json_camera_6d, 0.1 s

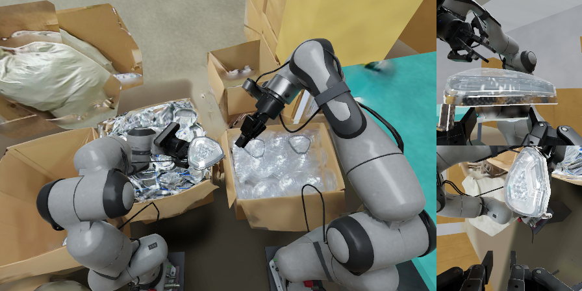R 73 -8 728, -59 78 20, 45 10 89, 25. L -52 42 851, 78 22 -58, -54 71 -45, 67. Camera 1551, -3 -54 -84
{"right": {"position": [0.073, -0.008, 0.728], "rotation": [-0.676, -0.612, 0.409, 0.446, 0.102, 0.889], "gripper": 0.025}, "left": {"position": [-0.052, 0.042, 0.851], "rotation": [-0.312, -0.666, -0.678, -0.539, 0.712, -0.451], "gripper": 0.067}}

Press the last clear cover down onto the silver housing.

{"right": {"position": [0.072, -0.009, 0.729], "rotation": [-0.678, -0.610, 0.410, 0.445, 0.103, 0.890], "gripper": 0.026}, "left": {"position": [-0.056, 0.040, 0.853], "rotation": [-0.289, -0.672, -0.682, -0.541, 0.702, -0.463], "gripper": 0.027}}
